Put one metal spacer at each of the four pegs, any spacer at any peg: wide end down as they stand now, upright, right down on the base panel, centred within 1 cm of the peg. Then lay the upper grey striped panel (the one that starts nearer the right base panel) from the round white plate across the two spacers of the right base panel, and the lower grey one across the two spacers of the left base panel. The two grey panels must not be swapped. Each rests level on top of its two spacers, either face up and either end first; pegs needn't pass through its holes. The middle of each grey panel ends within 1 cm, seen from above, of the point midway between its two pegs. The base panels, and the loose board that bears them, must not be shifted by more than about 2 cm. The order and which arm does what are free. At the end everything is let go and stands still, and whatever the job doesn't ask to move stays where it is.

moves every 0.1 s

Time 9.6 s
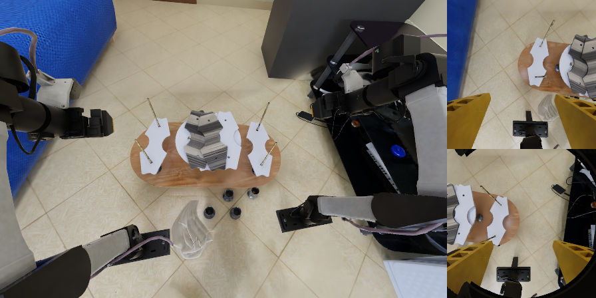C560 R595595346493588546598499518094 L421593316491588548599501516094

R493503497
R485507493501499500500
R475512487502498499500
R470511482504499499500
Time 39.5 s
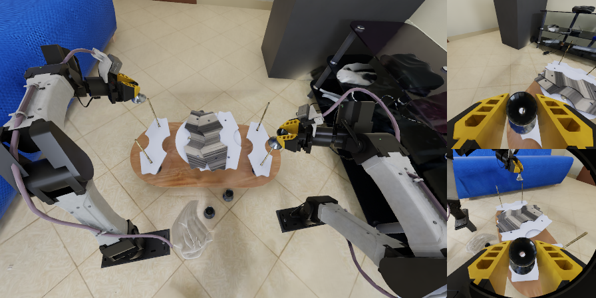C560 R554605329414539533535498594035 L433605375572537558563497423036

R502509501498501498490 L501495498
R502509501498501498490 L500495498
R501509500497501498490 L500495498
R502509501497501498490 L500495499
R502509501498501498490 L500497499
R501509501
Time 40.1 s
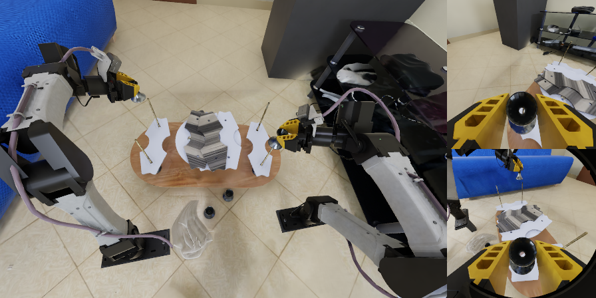C560 R554605329414539533535498594035 L433603374572537559563498423036

R501509501498501498490
R502509501497501498490 L499502501
R502509501498501498490 L499502501
R502509501498501498490 L499502501
R502509501498501498490 L499502501
R502509501498501498490 L499502501
R502509501498501498490 L499502501
R502509501498501498490 L499502501
R502508501497501498490 L500502501
R502507501497501498490 L501502501
R501503501 L504502502
R501500501 L506501502
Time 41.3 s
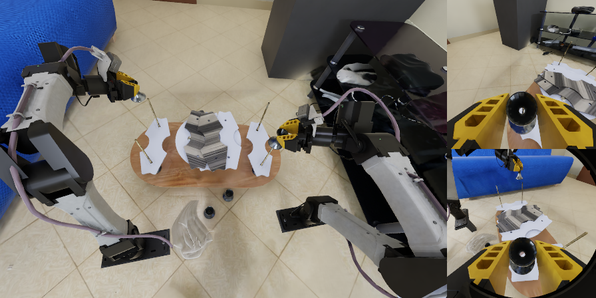C560 R554605329414539533536498593035 L434603374572537558563498423036

R501496501 L508500502
R501492501 L508500502
R498484499502498502490 L505501501
R497474498505497503490 L503501499
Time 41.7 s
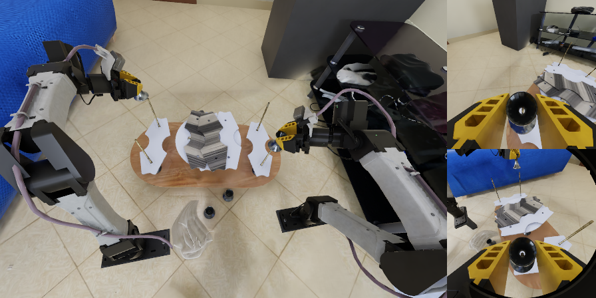C560 R555610330418546533539504592035 L436603375573537558563498422036

R496469498506497504490 L502501499
R496466498507497504490 L502501499
R496465498508497504490 L502501499
R496464498508497505490 L502501498
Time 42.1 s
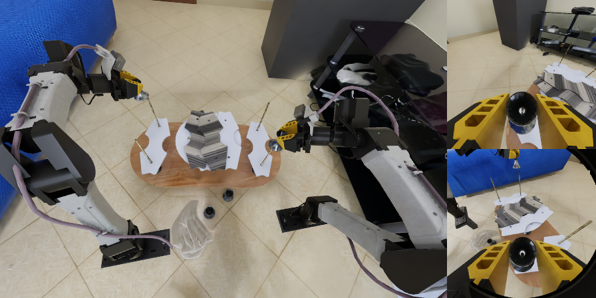C560 R555608330418547533539505592035 L436603375572537558563498423036

R496464498508496505490 L502501498
R496466498508496505490 L502501498
R495468497508496505490 L502502498
R495469496508496505490 L501503499
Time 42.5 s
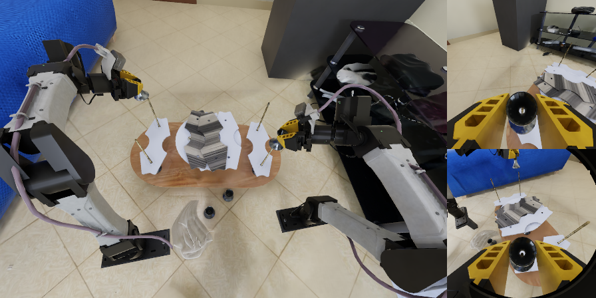C560 R555607330419548533540505592035 L437602375572537559563499423036

R495469496508496505490 L500504499
R495470497508496505490 L500503500
R495470497508496505490
R495474496507496505490
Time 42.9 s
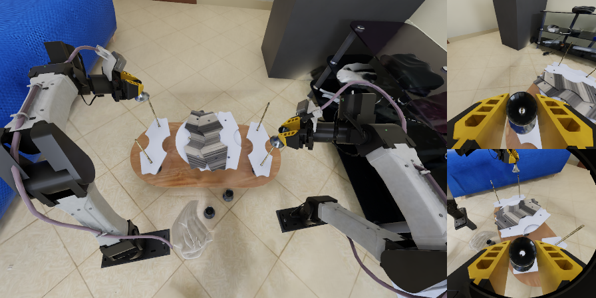C560 R555603331418547534540502592035 L437603375572537559564498423036

R495481495505496505490
R496488495503496505490
R497494497501497504490
R498496498501498502490
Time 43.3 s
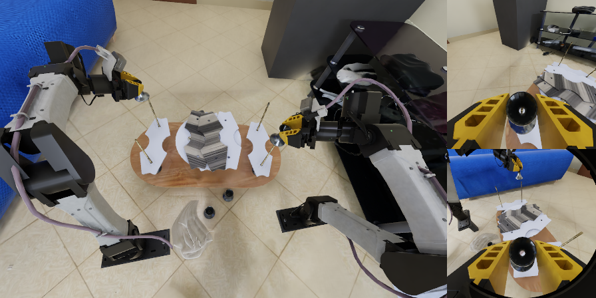C560 R554600329416542533537501593035 L437603375572537559564498423036

R499498500
hold
hold
hold
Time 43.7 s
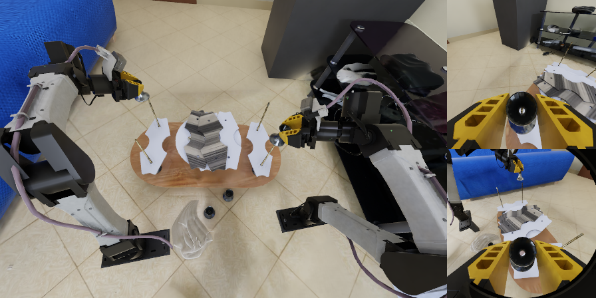C560 R554600329415542532536501593035 L437603375572537559564498423036

hold
hold
R503500500 L501500501
R506500499 L503500502
R513500497 L506502504
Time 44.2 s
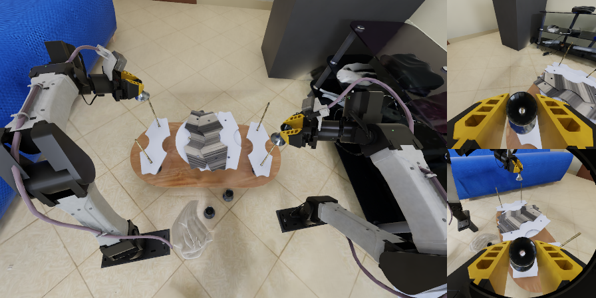C560 R556599329416542533537501593035 L437603376572537559563499423036

R518500495 L509504505
R517499495 L508508504
R513497496504497501490 L505511503
R503500499503496501490 L502510501
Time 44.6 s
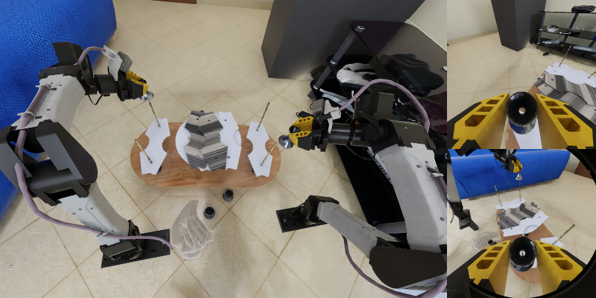C560 R561599328416542535539501592035 L440604377573536558563500422036

R496502502502496500490 L500508500
R491503503 L499506499
R489506503 L499503499
R492508501496500501490
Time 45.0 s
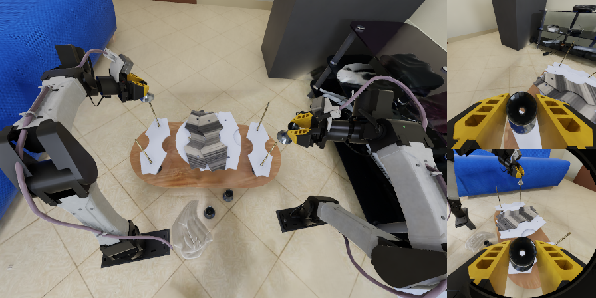C560 R560597329415540535535494593035 L440606377572537558563498423036

R495513500493501500490 L500502500
R497516499492502500490 L500503500
R497516498492501500490 L500504500
R498515498492501500490 L500504500
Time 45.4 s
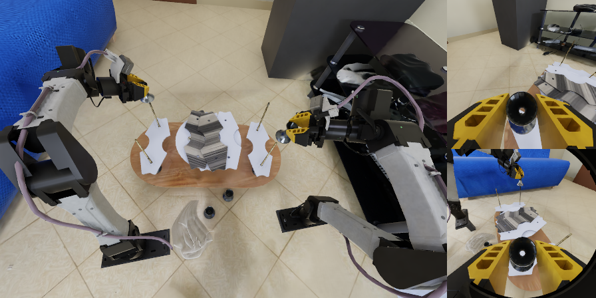C560 R558597330415539535536495593035 L440607377572537559563498423036

R499514498493501499490 L500504499
R499514498494501499490 L500504499
R499514498494501499490 L500505500
R499512498495501499490 L500506501
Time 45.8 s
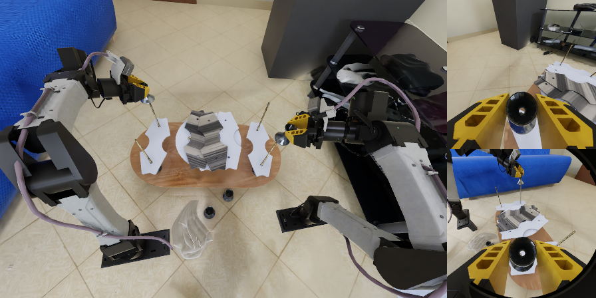C560 R558599330415541534536499593035 L440608377572537559563499423036

R500507499 L500507500
R500503500 L500507500
L500505500
L500503501
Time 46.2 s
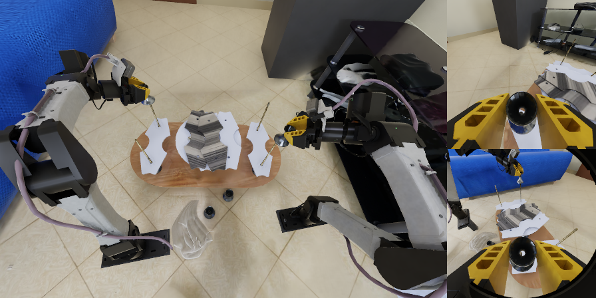C560 R558600330416542534537500593035 L440609377572537559564499423036

L501502500
hold
L500502500
hold
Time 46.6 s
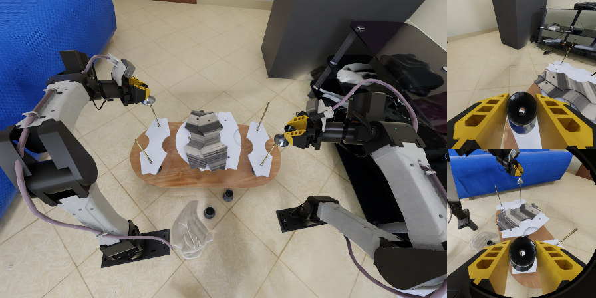C560 R558600329416542533537500593035 L440609377572537559564498423036

hold
R498501500 L500505500
R497501500 L500509500
R495503500 L500518499500500499490
R493503500 L500525498
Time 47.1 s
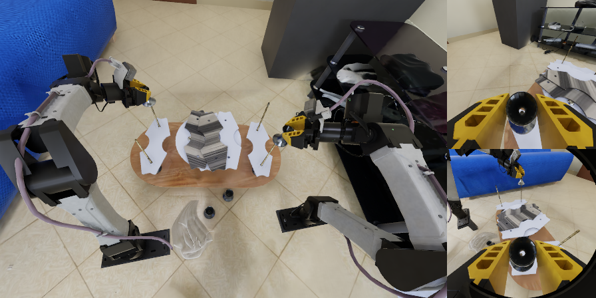C560 R557601330415542533536499593035 L440613377572536559564500423036

R495505499 L500530497500500497490
R497507500 L500531497500500497490
R499506500 L500534496499500496490
R500504500 L500535496499501495490
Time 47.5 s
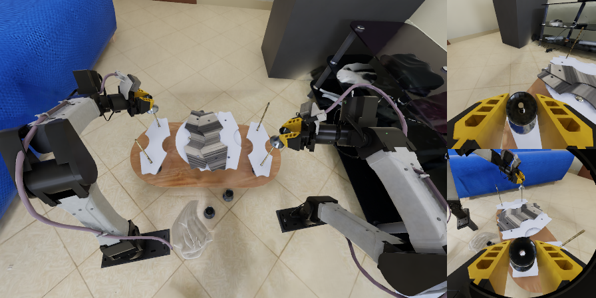C560 R555603329415542533536500593035 L440623377572534561564503423036

L499539496499501494490
L499544496498501494490
R501501501 L500552496495501493490
R501502501 L500559495493502492490
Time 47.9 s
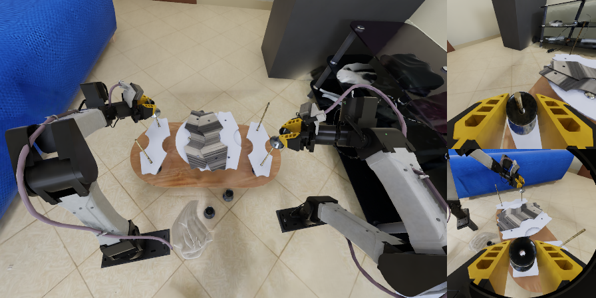C560 R555604329415542533536501593035 L440630377572529563564507423036

R501504501 L500560495493502492490
R501504501 L500556495493502493490
R500505501 L500546496494501494490
R500505501 L500540496494501495490
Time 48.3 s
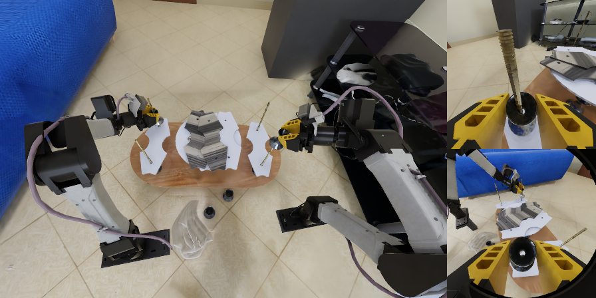C560 R555605329415542533537500593035 L441642377573527562564505423036

R500505500 L499533497494501495490
R500504500 L499529497494501496490
R500502501 L499524497495501496490
L500521496495501497490
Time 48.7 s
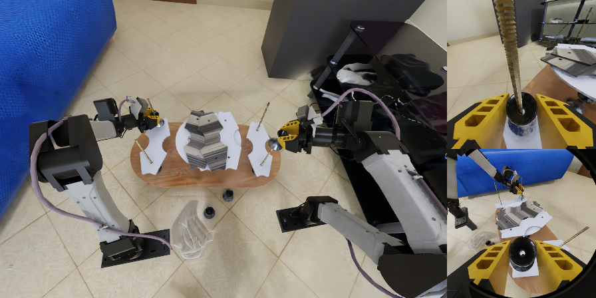C560 R555607329415542533537500593035 L441645377573527562564503423036

L500520496495501497490
L499520496495501497490
L499520496495501497523
L499520496495501497523
L500517497496501497520
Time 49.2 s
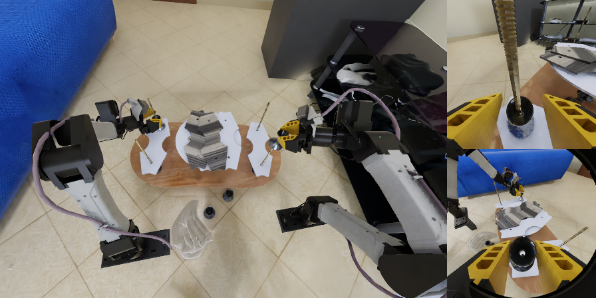C560 R555607330416542533537500593035 L441648377575527561563500422058

L499510498498500498500
L498504499
L497500500
L494498498
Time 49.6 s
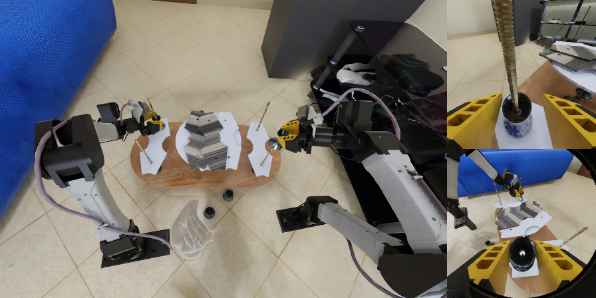C560 R555607330416542533537500593035 L441650376575527560563498422058

L491495496
L485486490499497501500
L481477484498496502500
L483460482499492506500
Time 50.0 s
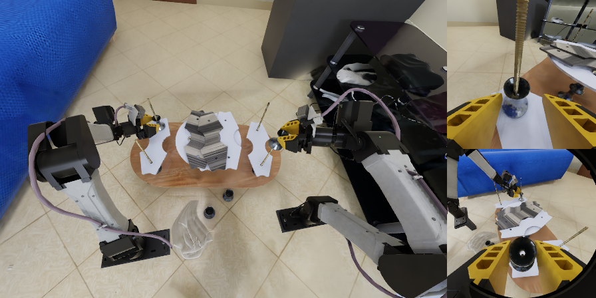C560 R555607330416542533537500593035 L437652371574531560566487426058

L485443484502489510500
L490444489503489511500
L497450489501487510500
L502458486496485509500
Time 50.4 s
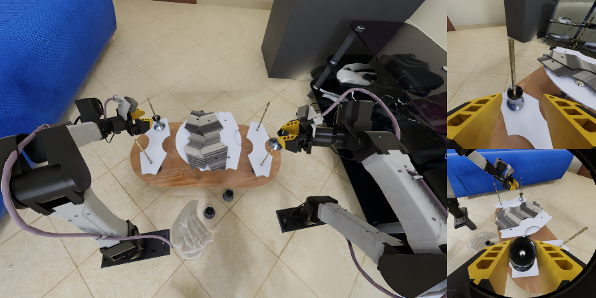C560 R555607330416542533537500593035 L435637366565536567573492432058

L506462484493484508500
L515461486495485509500
L525464486496486509500
L530469483495485508500
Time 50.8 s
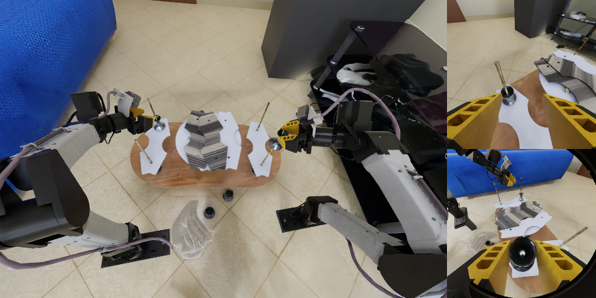C560 R555607330416542533537500593035 L441627360554545571581493442058

L517479489497488506500
L516484488498488506500
L521491484497488505500
L531490478497488506500
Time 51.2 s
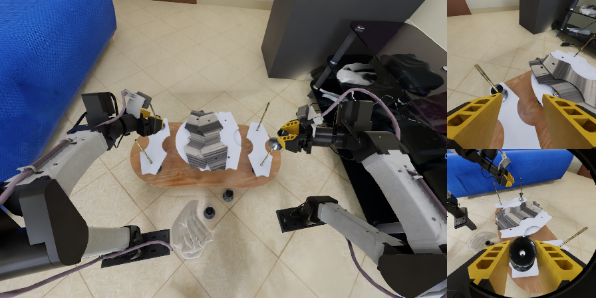C560 R555607330416542533537500593035 L450624355547551572586494449058

L521486484499490505500
L517489483500489505500
L519496480499489505500
L527499474499489505500
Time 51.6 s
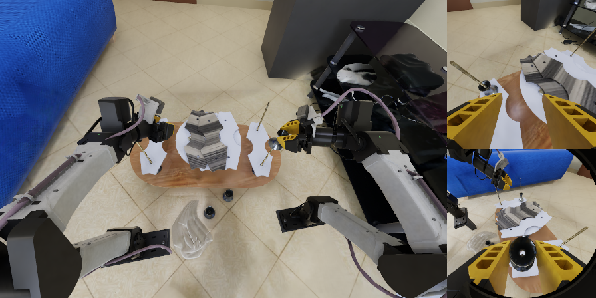C560 R555607330416542533537500593035 L460624348541555573588495453058

L517495482500491504500
L514496482501490504500
L516500479501489504500
L523503473501490504500
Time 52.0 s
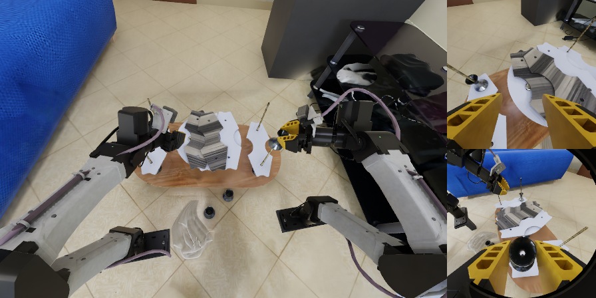C560 R555607330416542533537500593035 L470626341537558573590497457058

L513497482502490503500
L509498482502489503500
L511501479502489503500
L517505472502490503500
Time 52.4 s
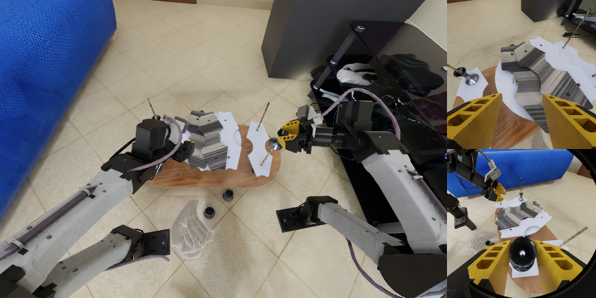C560 R555607330416542533537500593035 L478629333534560573591498459058

L509501481503491503500
L506502481503489503500
L508504478503489502500
L514507472503490502500
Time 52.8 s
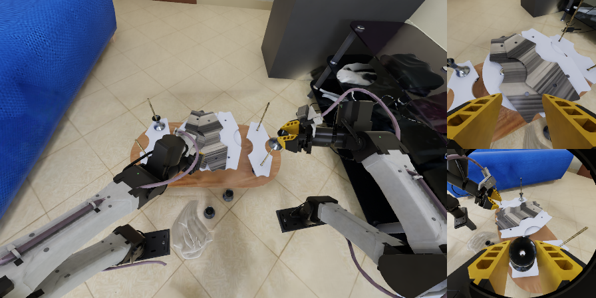C560 R555607330416542533537500593035 L485633324531562573592500461058

L505502481504490501500
L503502482505490501500
L505504479505490501500
L511507473505491501500
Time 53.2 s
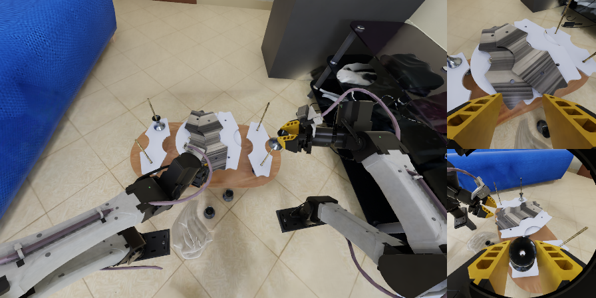C560 R555607330416542533537500593035 L491638315528562573593501463058

L505503483505490500500
L502506484505489500500
L503511480505490501500
L507515474506491501500
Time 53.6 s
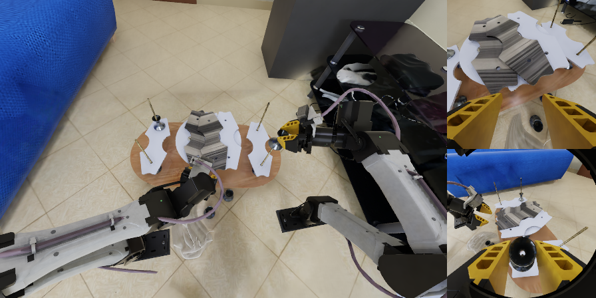C560 R555607330416542533537500593035 L497643306526563574594502465058

L502508483506491500500
L501508485507490499500
L504510483508491498500
L507516476508492499500
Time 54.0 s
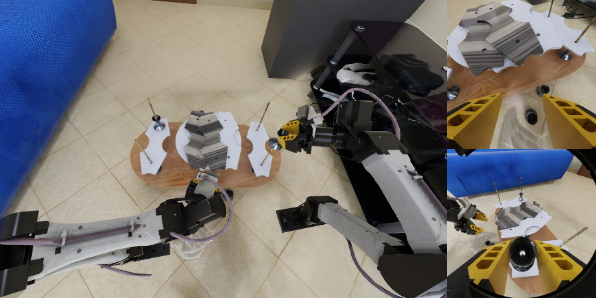C560 R555607330416542533537500593035 L500651298523563575594505467058

L502508485507492498500
L502507487508492496500
L503510484509492496500
L505518478509494497500
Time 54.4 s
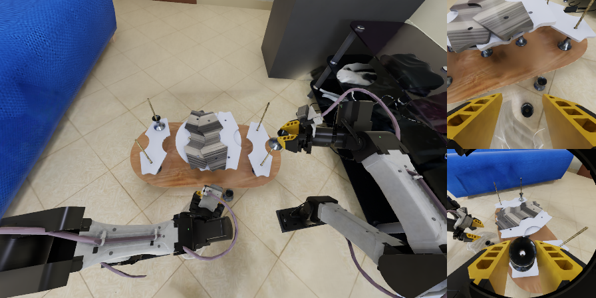C560 R555607330416542533537500593035 L503658290520562576595507469058

L502509486509494495500
L502508488510494493500
L503512486511495493500
L503520481511496494500
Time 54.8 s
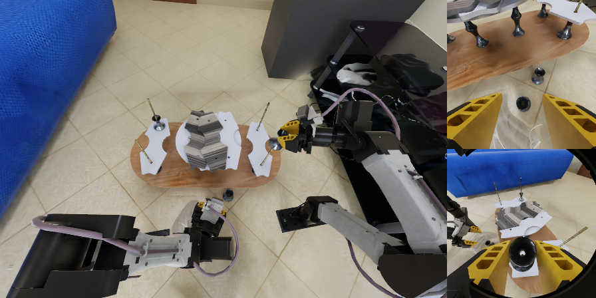C560 R555607330416542533537500593035 L504667283519559578595508470058

L501510488510496494500
L501509489510496491500
L503512488510497489500
L501520484511498490500
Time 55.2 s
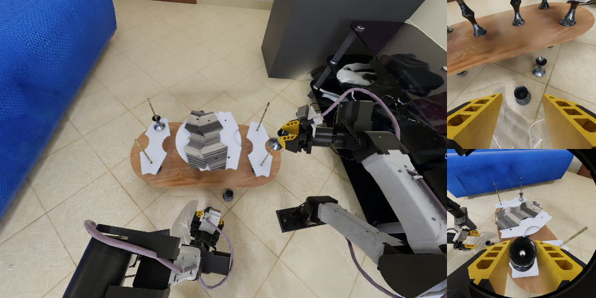C560 R555607330416542533537500593035 L502677277518556581595509472058

L502510490510498491500
L504506493509499489500
L508504495509500487500
L505506495509501489500
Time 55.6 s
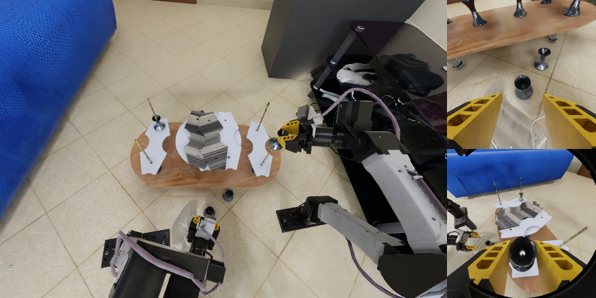C560 R555607330416542533537500593035 L499685274520552583596507473058

L503504496509501491500
L504501497509501491500
L505498497508501492500
L507497498508501492500
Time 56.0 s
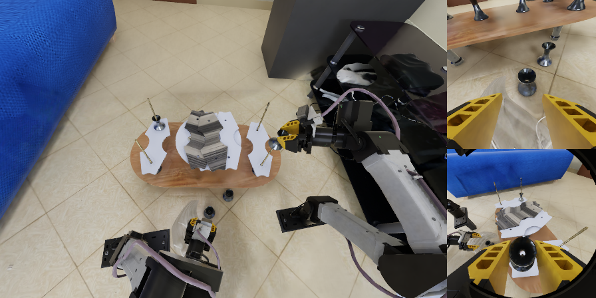C560 R555607330416542533537500593035 L497689273520549585596506473058

L509496498507501491500
L508496498507502492500
L508496499507502492500
L508496499507502493500
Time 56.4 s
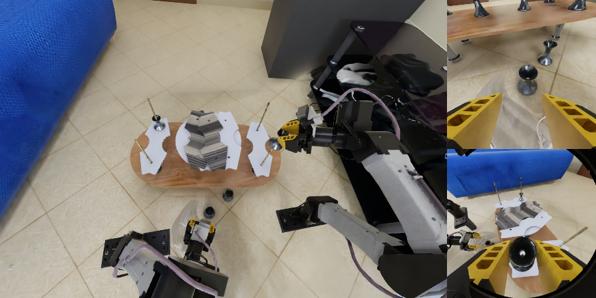C560 R555607330416542533537500593035 L496692273521548585597504474058

L508493499507502494500
L510491498507503494500
L512489498506503494500
L511489499506503495500
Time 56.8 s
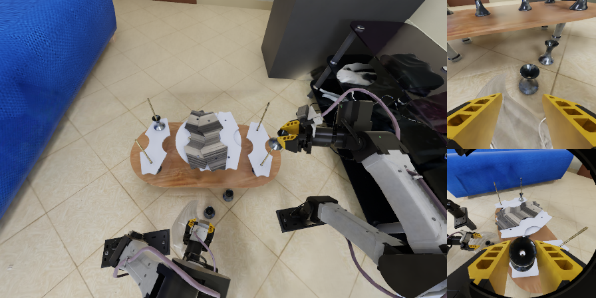C560 R555607330416542533537500593035 L495693273521547586597503474058

L511490499506503495500
L511489499506503495500
L509491499505502496500
L507493500504501497500
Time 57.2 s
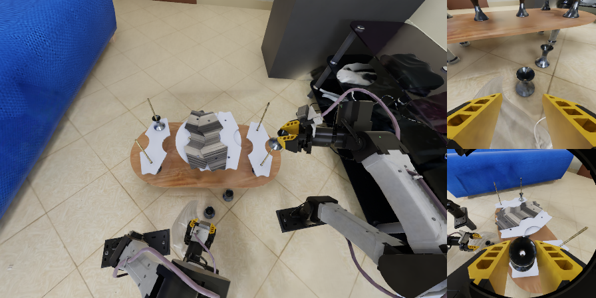C560 R555607330416542533537500593035 L497691273524543587596501473058

L504495500502501498500
L502497500
hold
hold
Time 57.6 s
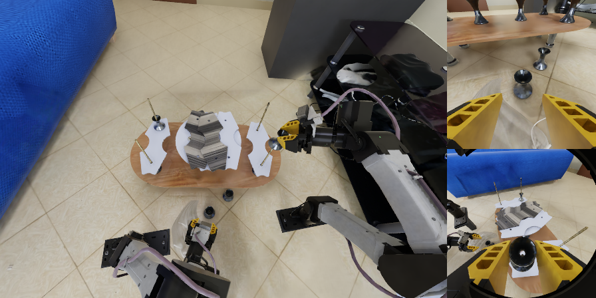C560 R555607330416542533537500593035 L498690273525541588596500472058

hold
R500504500 L501501503500498500500
R500508500500499501490 L503502506500496500500
R500517499 L505505515500491500500
R500524498500497501490 L509508522500487500500
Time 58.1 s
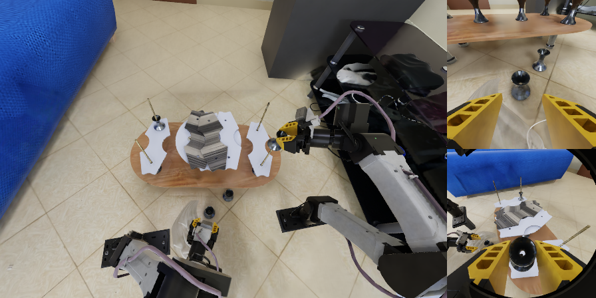C560 R555610330416542533537500593035 L501690274523541588597496477058

R500528497500496502490 L507510528500485502500
R501529497501496503490 L503511529501487504500
R501531497501495503490 L500510525501491505500
R501532498501495503490 L498509521500495505500
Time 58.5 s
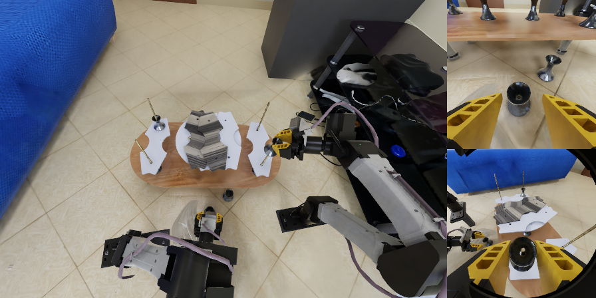C560 R555620330414540530533500594035 L503692282511541591599495490058

R501533498501495503490 L498508515500498505500
R501534497501495504490 L495507512501500506500
R501534496501495504490 L492507508501500507500
R501533496501495504490 L490505506501500508500
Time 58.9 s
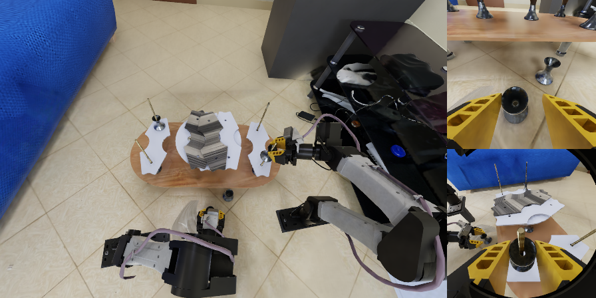C560 R555633330412539527529501596035 L505693285511541591599494490058

R501532496501494504490 L490505505500499507500
R501532496501494504490 L489505505500499506500
R501529496502495504490 L490505505500498505500
R501526495502496504490 L490505505500498505500
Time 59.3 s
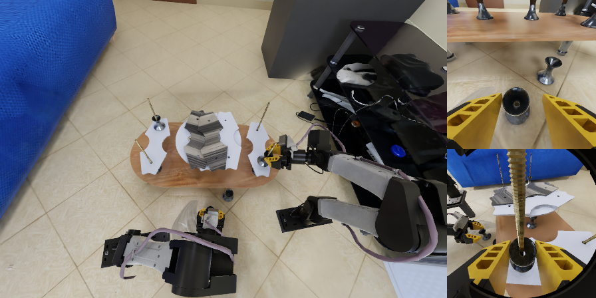C560 R555644330410537523525501597036 L505693285510541591599497490058

R501520495502497503490 L492504504500499504460
R501516496501498503490 L495503502500500503460
R501510497 L497502500500500502463
R501507497 L498502500500500501465
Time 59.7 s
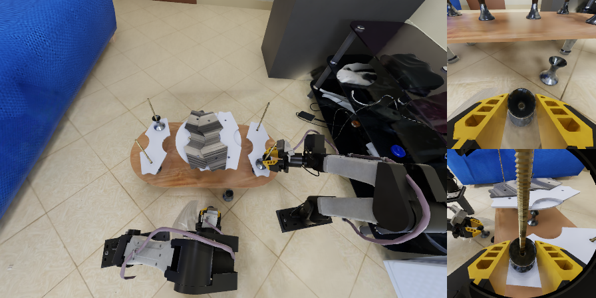C560 R555650329409536522523500597036 L503694286509540591600499491036

R501503497 L499497500499500500465
R501501497 L499492500499500500465
R501499497 L500477500497500500490
R501499497 L502463501495501500490
